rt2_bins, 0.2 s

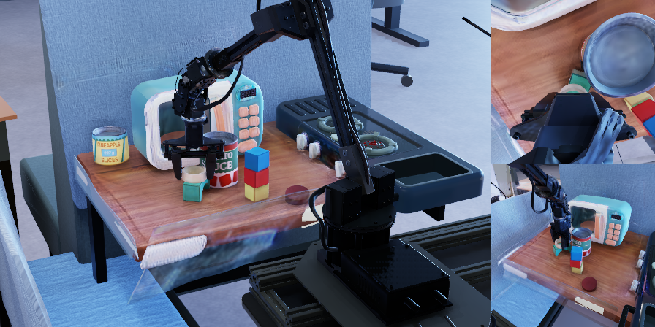R 349 111 46, 2 1 -100, -32 -95 -2, 45. Camera -889 554 638, 84 -36 -40, -40 -92 0

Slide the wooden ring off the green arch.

0 128 128 129 128 128 128 118
